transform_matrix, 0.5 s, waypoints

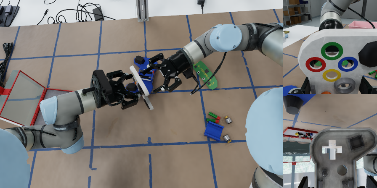R 512 -11 177, -41 86 -31, -90 -43 0, 88. L 498 20 205, 41 -86 -31, -90 -43 -1, 74. Camera 171 -12 823, 42 4 -91, -3 -100 -6
right matrix: 0.128 -0.904 -0.407 0.512 -0.279 -0.427 0.860 -0.011 -0.952 0.004 -0.307 0.177; gripper: 0.088
left matrix: 0.128 -0.902 0.413 0.498 -0.281 -0.433 -0.857 0.020 0.951 -0.006 -0.309 0.205; gripper: 0.074

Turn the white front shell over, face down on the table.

right matrix: 0.130 -0.904 -0.407 0.500 -0.280 -0.427 0.860 0.015 -0.951 0.002 -0.309 0.168
left matrix: 0.130 -0.901 0.413 0.498 -0.281 -0.433 -0.856 0.020 0.951 -0.005 -0.309 0.205; gripper: 0.035
